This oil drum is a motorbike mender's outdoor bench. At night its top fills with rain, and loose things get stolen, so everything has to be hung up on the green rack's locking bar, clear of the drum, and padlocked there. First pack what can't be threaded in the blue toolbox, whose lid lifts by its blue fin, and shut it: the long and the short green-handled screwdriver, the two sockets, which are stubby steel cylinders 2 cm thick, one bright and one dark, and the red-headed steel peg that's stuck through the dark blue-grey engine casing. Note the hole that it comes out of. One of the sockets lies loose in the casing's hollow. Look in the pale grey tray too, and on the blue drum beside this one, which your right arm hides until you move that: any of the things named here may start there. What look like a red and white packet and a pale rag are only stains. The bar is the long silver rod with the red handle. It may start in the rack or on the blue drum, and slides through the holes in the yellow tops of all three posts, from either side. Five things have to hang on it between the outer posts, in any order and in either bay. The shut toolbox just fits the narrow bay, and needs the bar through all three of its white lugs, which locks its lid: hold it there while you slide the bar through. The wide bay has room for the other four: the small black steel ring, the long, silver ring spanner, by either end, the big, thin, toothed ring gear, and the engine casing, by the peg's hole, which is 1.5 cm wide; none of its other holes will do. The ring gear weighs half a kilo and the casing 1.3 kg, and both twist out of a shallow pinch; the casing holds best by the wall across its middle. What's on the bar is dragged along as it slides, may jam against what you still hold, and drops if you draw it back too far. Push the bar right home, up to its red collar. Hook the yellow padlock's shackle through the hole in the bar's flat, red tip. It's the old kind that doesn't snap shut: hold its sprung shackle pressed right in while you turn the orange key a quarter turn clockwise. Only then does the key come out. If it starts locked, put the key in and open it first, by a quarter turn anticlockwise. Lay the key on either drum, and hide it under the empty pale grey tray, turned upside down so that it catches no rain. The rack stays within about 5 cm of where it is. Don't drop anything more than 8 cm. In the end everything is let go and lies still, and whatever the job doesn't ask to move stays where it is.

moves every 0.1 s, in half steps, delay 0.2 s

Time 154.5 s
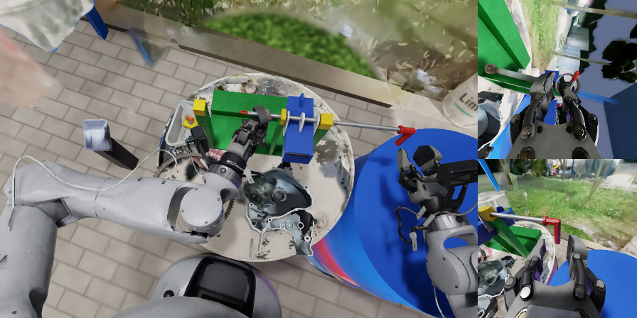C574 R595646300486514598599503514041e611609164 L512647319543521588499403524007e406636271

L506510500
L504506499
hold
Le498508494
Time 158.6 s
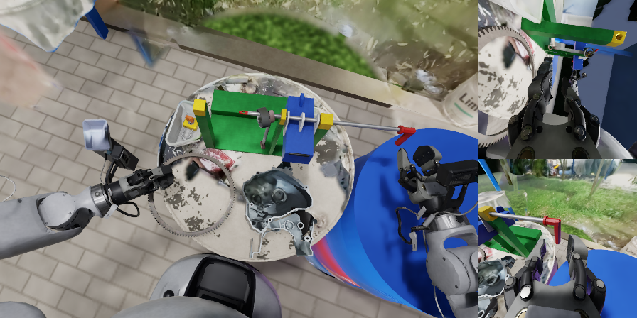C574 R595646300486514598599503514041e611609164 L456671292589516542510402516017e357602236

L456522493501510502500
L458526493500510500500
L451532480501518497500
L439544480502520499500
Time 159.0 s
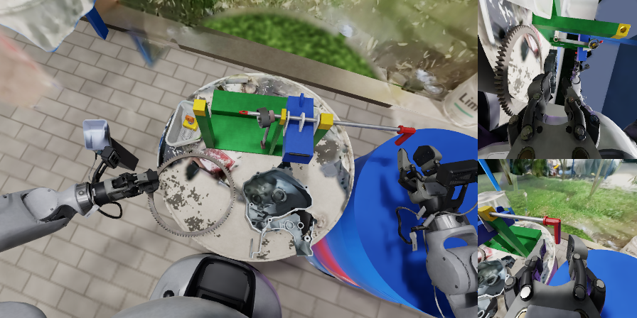C574 R595646300486514598599503514041e611609164 L446676289594515532512402514017e357602235

L463528489502510499500
L467530490502510499500
L465534482503516497500
L462540485504514499500
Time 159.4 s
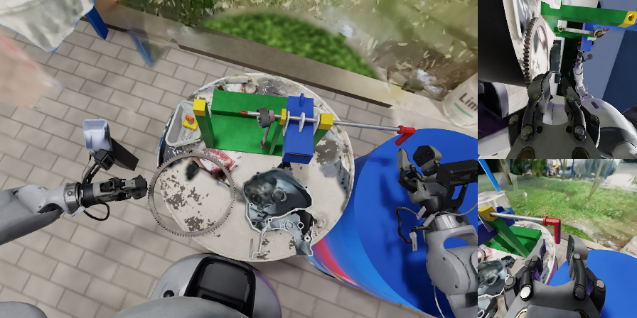C574 R595646300486514598599503514041e611609164 L437682285597514521512401511017e358606237

L470532486502512499500
L478522490500508500500
L489520493501506497500e505528496
L497520490501508497500e504532494
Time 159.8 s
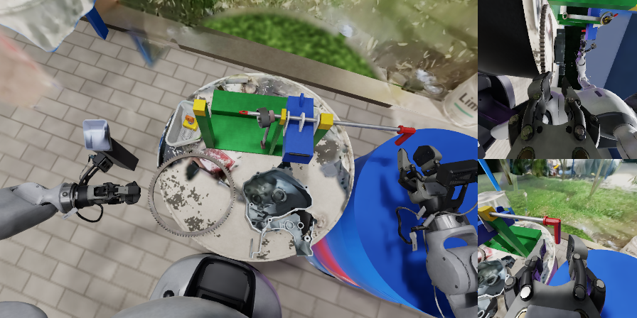C574 R595646300486514598599503514041e611609164 L431689283598513512512401508017e359612239

L499520492501506497500
L499516496502504499500
L499514496502504499500
L499512496502506499500
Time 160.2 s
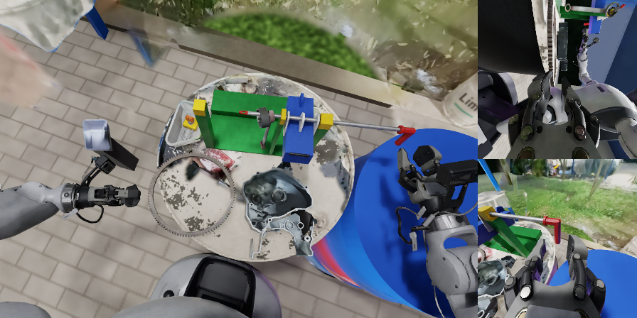C574 R595646300486514598599503514041e611609164 L430692281599511507511401507017e361617239

L499512496501506497500
L499508498
L500504500e501512491
Le499508490
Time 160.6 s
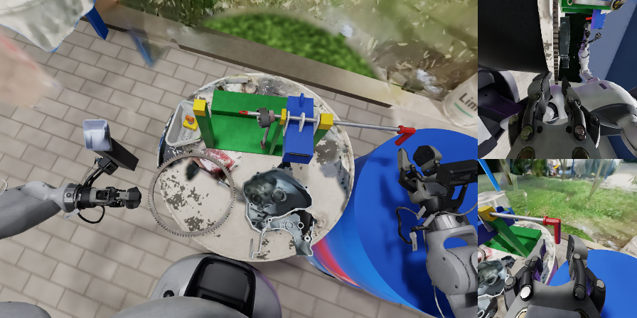C574 R595646300486514598599503514041e611609164 L430695280599510503510401506017e362620240

hold
hold
hold
hold
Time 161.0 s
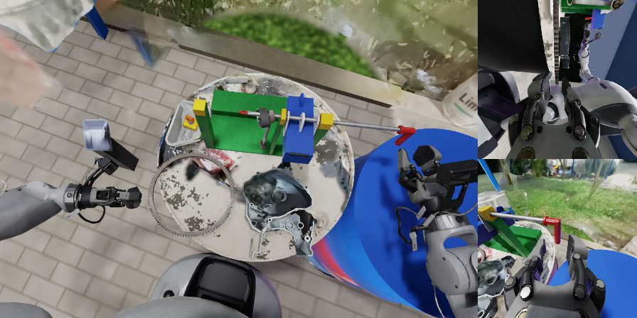C574 R595646300486514598599503514041e611609164 L430695280599510504510401505017e362621239

L517502501500500500511
L530504501500500500511
L534500502501500497507
L520498502
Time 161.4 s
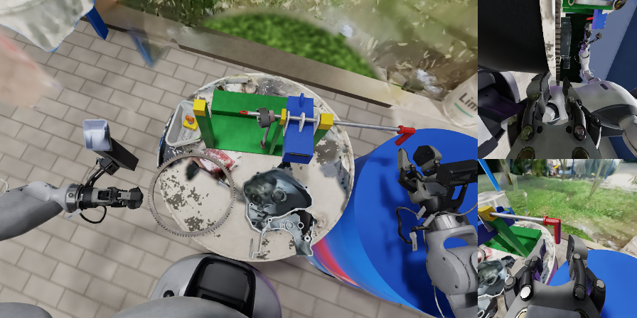C574 R595646300486514598599503514041e611609164 L433695280599510504510401505026e362622239

L517498501
L517500501e500512487
L519500500e500514487
L515500501
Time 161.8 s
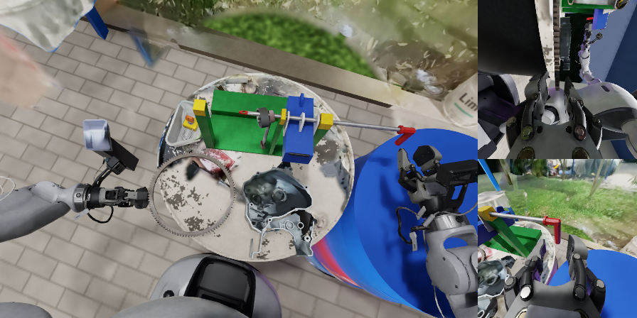C574 R595646300486514598599503514041e611609164 L437696280599510503510401505027e362623239

L515500501
L515500501
L513498502
L507496502
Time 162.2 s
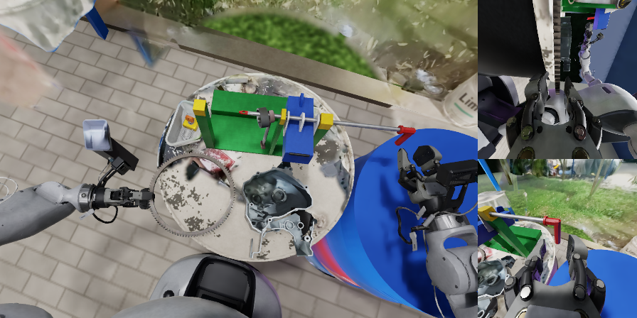C574 R595646300486514598599503514041e611609164 L439696280599510503510401505027e362624237

L503498501e499508492
Le499508492
hold
hold
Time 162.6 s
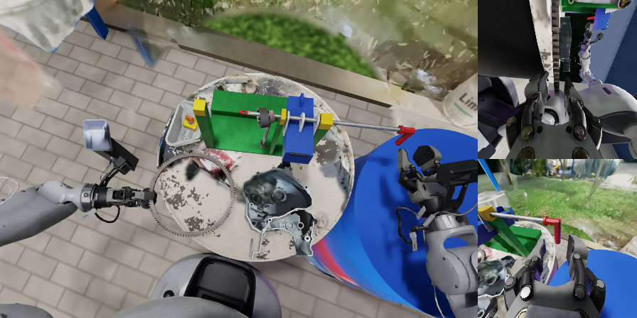C574 R595646300486514598599503514041e611609164 L440696280599509504509401505027e362625237

hold
L500500500500500500472
L500500500500500500472
L500500500500500500485
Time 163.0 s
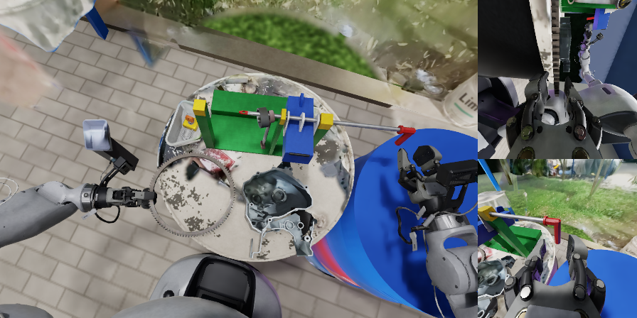C574 R595646300486514598599503514041e611609164 L440696280599509504509401505015e362625236

L500498500500500500491
L500498500500500500491
L500500500500500500491
hold
L500498500
L500498500
L500500500
L506466504499506515491
L509434508497510530491
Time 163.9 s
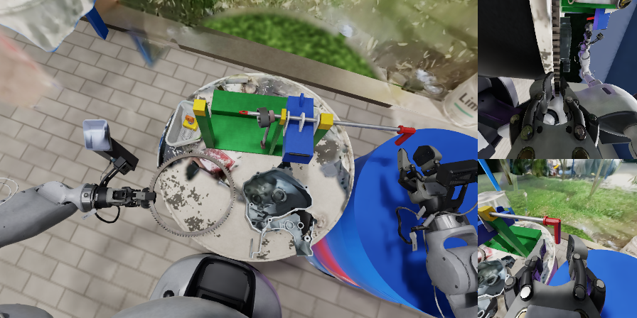C574 R595646300486514598599503514041e611609164 L440696280599509504509401505010e361622237

L510416518502516533491
L512422523504522530491
L514426529505524528491
L516428529507524527491
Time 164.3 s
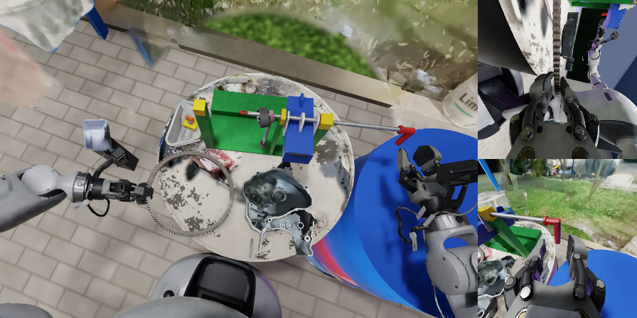C574 R595646300486514598599503514041e611609164 L442684282594533493534406506010e358609237

L517430528507522529491
L519430525509522529491
L520432517511522528491
L522432510511520528491
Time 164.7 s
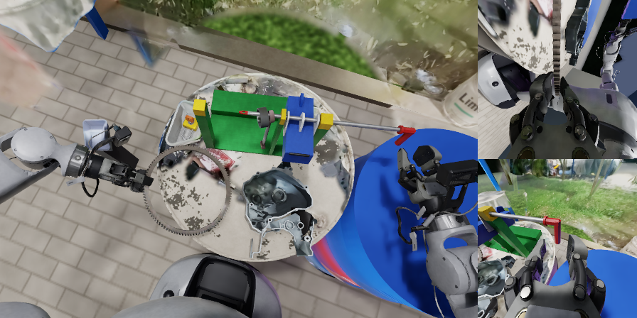C574 R595646300486514598599503514041e611609164 L444673287581555479555417497010e358604238

L521432493512514530491
L520432483512510532491
L514434472513508534491
L514436470515508533491
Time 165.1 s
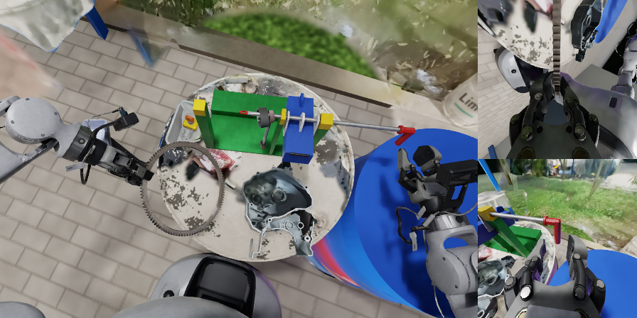C574 R595646300486514598599503514041e611609164 L447661286563574475573433486010e359604241

L510428465515508533491
L511420463514508531491
L531406467519514515491
L553398470522522497491
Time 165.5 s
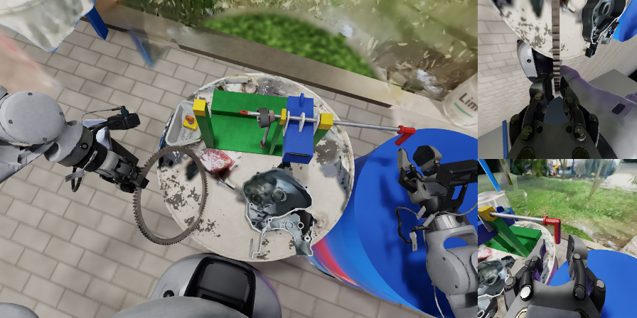C574 R595646300486514598599503514041e611609164 L447649278539590479588457480010e360602244

L565402479523520493491
L571408485523518493491
L570438507520506502491
L567466525516494512491
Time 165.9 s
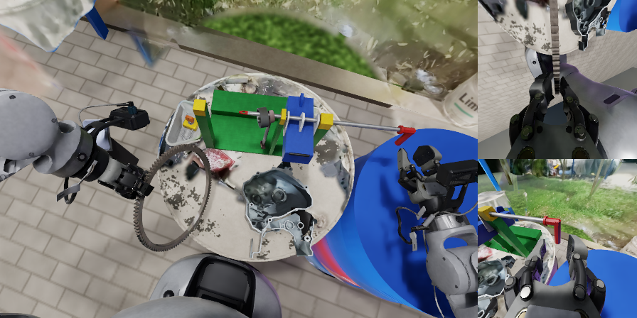C574 R595646300486514598599503514041e611609164 L459630273540591487583458462010e366596253

L560480531513492515491
L557488534512488517491
L555496545511482522491
L538500546511480522491e572350487
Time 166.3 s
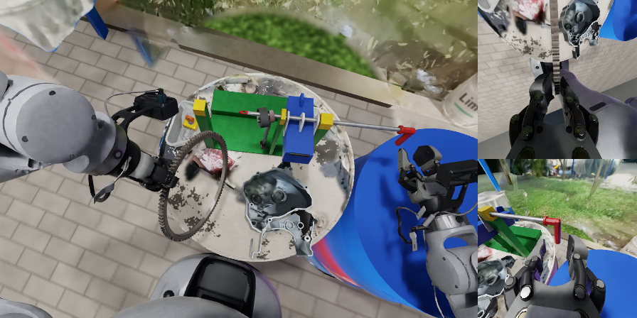C574 R595646300486514598599503514041e611609164 L473626277532595495588469464010e378582262

L534500554514478523491e591364481
L544500553512478523491
L537498543511484520491
L536504545509486516491
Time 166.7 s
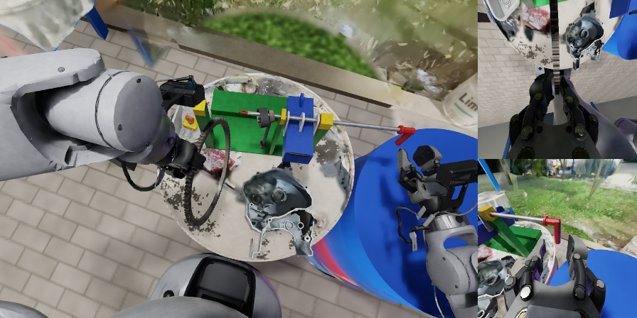C574 R595646300486514598599503514041e611609164 L482627286516599504596485476010e395558262

L541510554507484517491
L536508552509488514491
L525512551507492508491
L516518549503496503491e552492498
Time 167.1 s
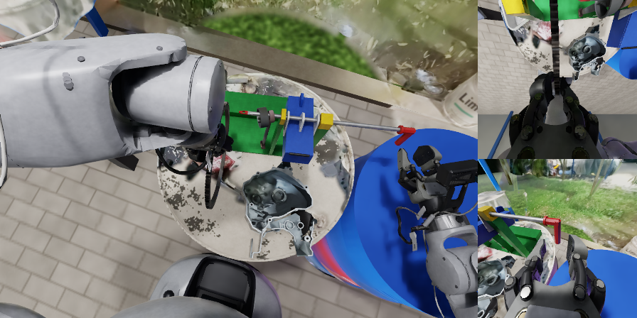C574 R595646300486514598599503514041e611609164 L489629294504599510599497485010e413548261

L510518545501496502491e546490493
L504506530
L502502527
L504506524
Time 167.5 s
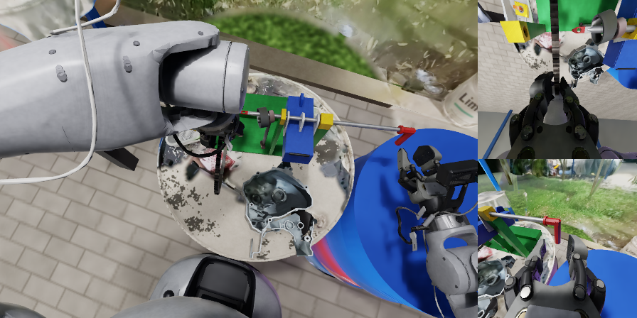C574 R595646300486514598599503514041e611609164 L491633302501599510599500488010e423547261

L504508524e529488486
L504506520e533482479
L499500521
L499498523
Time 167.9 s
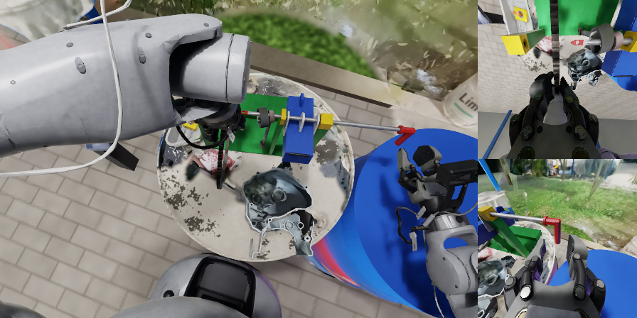C574 R595646300486514598599503514041e611609164 L492636305502600509599499487010e427547261

L502500518
L503502516e523492488
L502500514e526488483
L499494511
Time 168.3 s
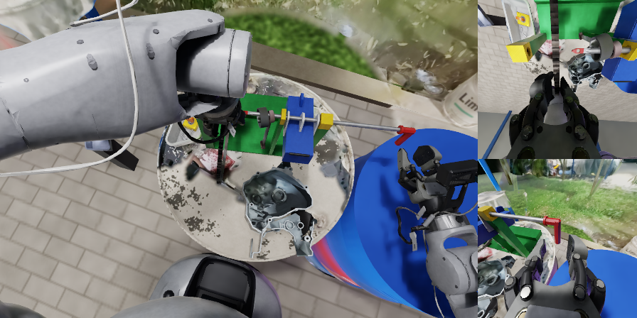C574 R595646300486514598599503514041e611609164 L493637308502600509599499487010e430546260

L499492511
L502494506
L502494506
L502494506
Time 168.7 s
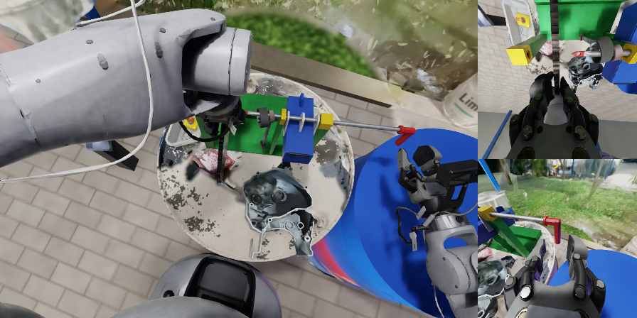C574 R595646300486514598599503514041e611609164 L492637309501599510599500488010e432545258

L502494506
L502494506
L502494506
L501496504
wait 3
L522500497
L542504495
L552508492
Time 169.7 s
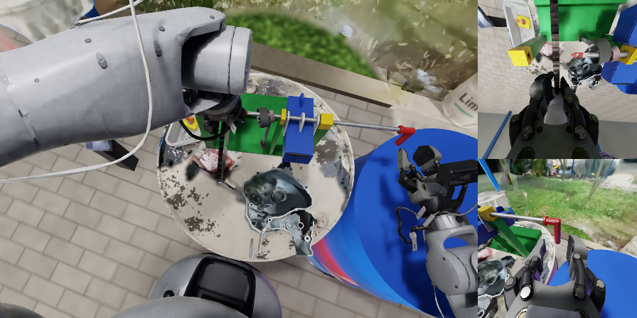C574 R595646300486514598599503514041e611609164 L494636309502599511599500488010e434545259

L544508492
L532506496e541502489
L526508496e539498485
L516508499
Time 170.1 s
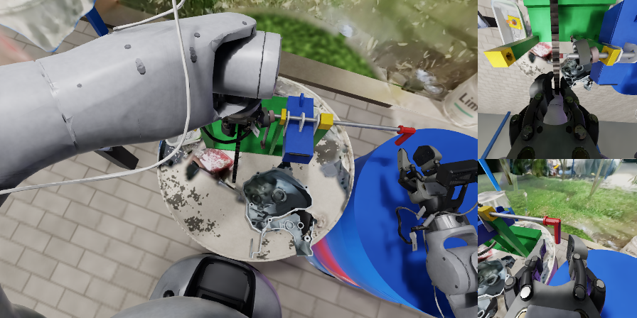C574 R595646300486514598599503514041e611609164 L503638308503599510599499487010e440547259

L515508501
L515508499
L510506497
L503508497e517496488
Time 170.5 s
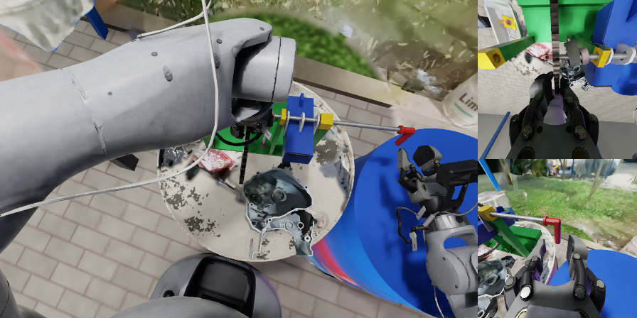C574 R595646300486514598599503514041e611609164 L506639308502599511599499488010e445547257

L500514500e519496488
L496514501
L496512501
L499508498
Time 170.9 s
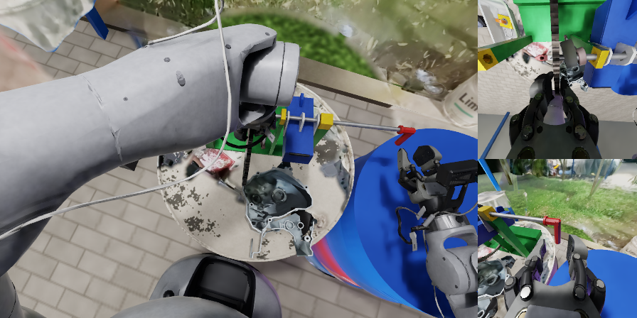C574 R595646300486514598599503514041e611609164 L507641308502599511599499488010e448547256

L499506498
hold
hold
hold
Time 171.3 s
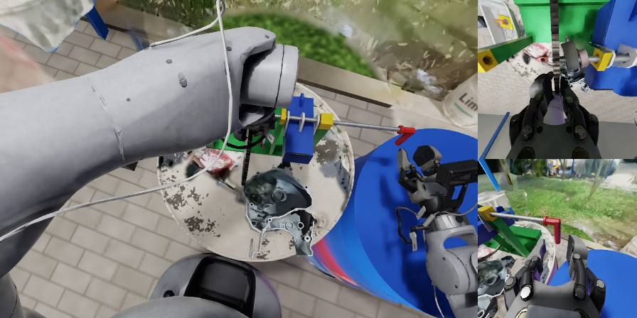C574 R595646300486514598599503514041e611609164 L507642308502599511599499488010e448547256

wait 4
L500500500501500502521
L500500500501500502521
L497500499500500500516
hold
hold
hold
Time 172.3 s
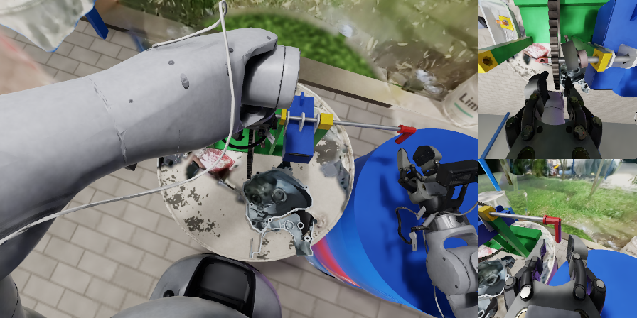C574 R595646300486514598599503514041e611609164 L507642308502599511599500488029e448547256

hold
L499476496
L500450494
L501436496
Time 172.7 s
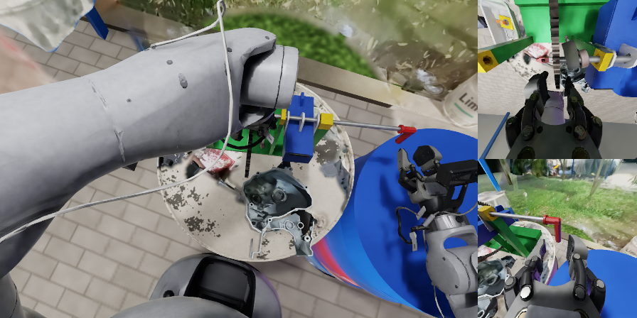C574 R595646300486514598599503514041e611609164 L506640307502599511599500487029e448546255

L501436497
L509470482501516497500
L519500467503530495500
L519520454503536495500
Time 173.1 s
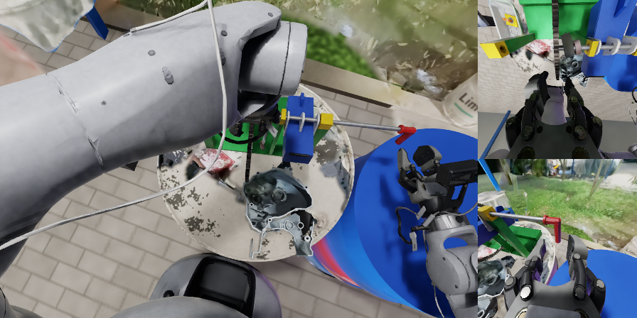C574 R595646300486514598599503514041e611609164 L508630305503599512598499483029e446543252

L519520456502536493500
L516526453500534494500
L516532451503534495500
L512542448503536495500
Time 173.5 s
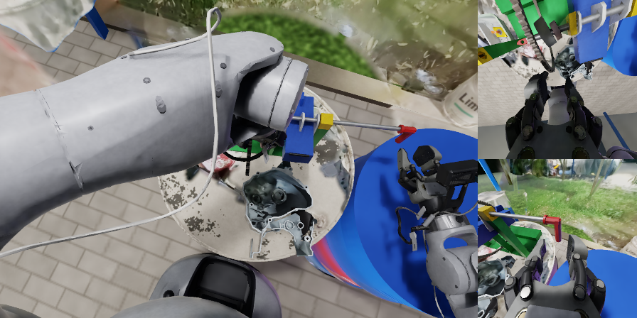C574 R595646300486514598599503514041e611609164 L512634296511599511590494458029e443541250

L510548446501536496500
L502530468499520498500e488508516
L504532467499520498500e490510520
L510544459501528496500
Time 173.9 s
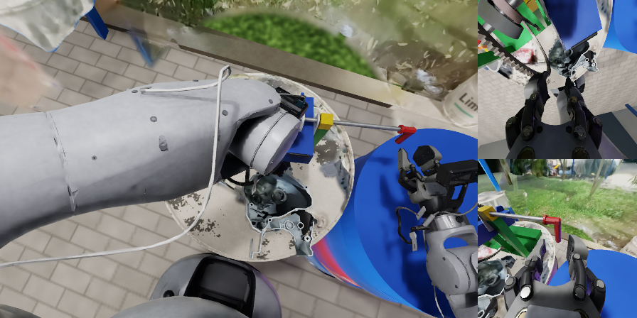C574 R595646300486514598599503514041e611609164 L514642287517598509579493439029e441541251

L505538463499522498500
L504538467499520498500
L513550462503528497500
L505544465500522500500
